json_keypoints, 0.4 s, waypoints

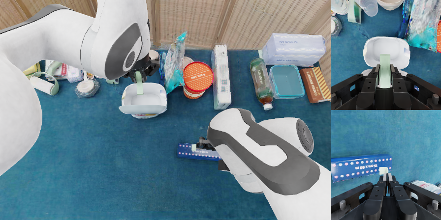R 399 -99 128, 7 49 -87, -4 87 49, 2. L 561 118 250, 2 0 -100, 18 -98 0, 16. Camera 237 9 835, 36 3 -93, 10 -99 1
{"right": {"points": [390.9, -157.9, 231.7, 399.7, -108.1, 122.3, 398.9, -89.2, 133.0]}, "left": {"points": [557.9, 117.8, 370.4, 563.8, 99.9, 250.5, 557.2, 135.6, 250.3]}}

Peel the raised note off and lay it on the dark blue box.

{"right": {"points": [389.2, -171.9, 233.5, 398.8, -123.3, 123.7, 398.2, -105.4, 133.5]}, "left": {"points": [566.4, 116.9, 353.5, 570.3, 106.7, 233.5, 567.3, 127.0, 233.5]}}
